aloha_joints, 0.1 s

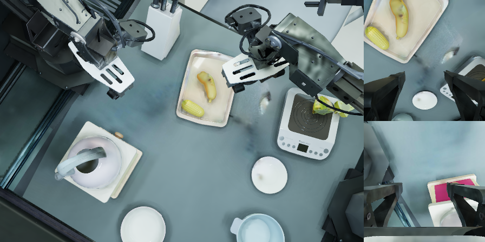R joints -5 -27 40 -8 79 -77, 51 -274 162, 14 -6 -99, 25 97 -2, 62. L joints -15 24 -19 0 86 24, -115 18 167, 0 0 -100, -77 64 0, 57. Camera 135 -18 766, -16 -9 -98, -48 87 -1
[-0.259, 0.411, -0.340, -0.006, 1.499, 0.415, 0.91, -0.084, -0.474, 0.704, -0.145, 1.375, -1.343, 1.00]

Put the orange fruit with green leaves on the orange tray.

done
